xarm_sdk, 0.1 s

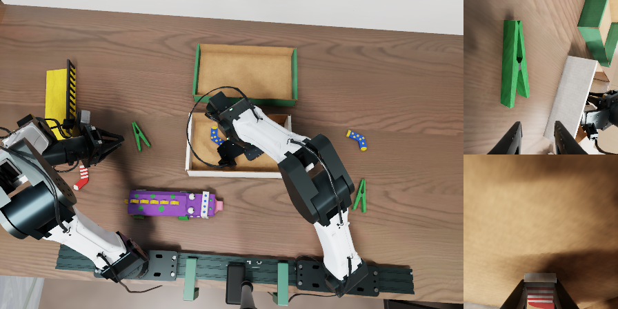R 344 -39 17, 18 -32 -93, 85 53 -2, 18. L 302 333 77, 45 -68 -58, 32 -48 81, 23. Camera 10 23 925, 31 1 -95, 6 -100 1
right.set_servo_cartesian([343.9, -38.7, 17.3, -178.8, 21.9, 122.8])
right.set_gripper_position(166)
left.set_servo_cartesian([302.4, 332.8, 77.5, 125.7, 0.3, 33.4])
left.set_gripper_position(218)

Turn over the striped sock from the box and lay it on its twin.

right.set_servo_cartesian([344.1, -38.7, 17.4, -178.7, 21.9, 122.8])
right.set_gripper_position(0)
left.set_servo_cartesian([294.8, 312.0, 81.5, 123.1, -9.3, 28.7])
left.set_gripper_position(212)
